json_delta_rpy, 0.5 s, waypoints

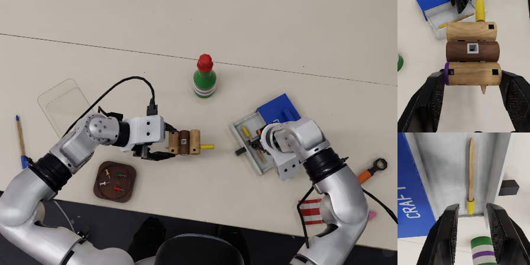R 325 -99 55, 14 23 -96, -60 79 10, 27. L 276 92 135, 11 -78 -62, -99 -14 -1, 50. Camera 88 7 970, 25 3 -97, 14 -99 0

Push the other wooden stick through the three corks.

{"right": {"position": {"x": 3.6, "y": 4.6, "z": -35.9}, "rotation": {"roll": 0.6, "pitch": -0.2, "yaw": 0.5}, "grip": 0.18}, "left": {"position": {"x": 0.1, "y": -0.2, "z": 0.3}, "rotation": {"roll": 0.0, "pitch": 0.0, "yaw": -0.1}, "grip": 0.11}}
